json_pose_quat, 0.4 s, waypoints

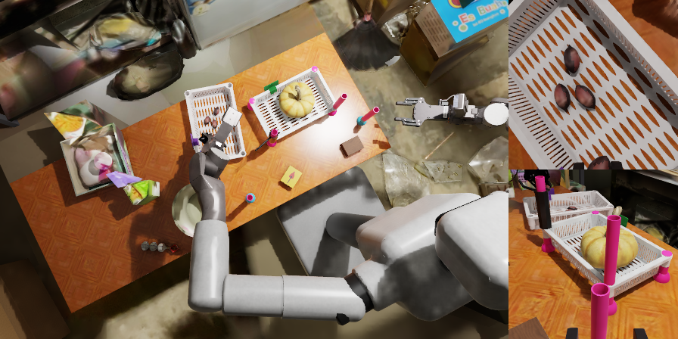R 323 -233 165, 55 79 -26, 82 -57 0, 43. L 533 336 103, 42 -15 -89, -78 -56 -28, 21. Camera 280 312 1258, 8 -4 -100, -46 -89 0
{"right": {"position": [0.323, -0.233, 0.165], "rotation": [0.283, -0.703, -0.369, -0.538], "gripper": 0.043}, "left": {"position": [0.533, 0.336, 0.103], "rotation": [0.037, -0.853, 0.469, -0.227], "gripper": 0.021}}

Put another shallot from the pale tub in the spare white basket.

{"right": {"position": [0.322, -0.233, 0.165], "rotation": [0.282, -0.704, -0.369, -0.537], "gripper": 0.044}, "left": {"position": [0.566, 0.310, 0.030], "rotation": [0.043, -0.880, 0.411, -0.232], "gripper": 0.000}}
